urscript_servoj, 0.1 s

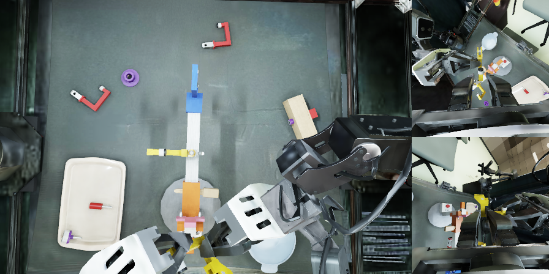R joints -3 -10 12 56 53 -131, -128 -27 337, -65 60 -47, 2 63 77, 9. L joints -22 -1 -17 16 69 27, -118 15 362, 1 -63 -77, -63 60 -49, 28. Camera -3 -2 699, 7 -5 -100, 0 -100 5
servoj([-0.0485, -0.1780, 0.2058, 0.9785, 0.9251, -2.2875]) # right
rq_move(222) # right
servoj([-0.3885, -0.0165, -0.2884, 0.2715, 1.2107, 0.4710]) # left
rq_move(153) # left

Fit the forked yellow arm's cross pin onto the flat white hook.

rq_move(255) # right
rq_move(255) # left
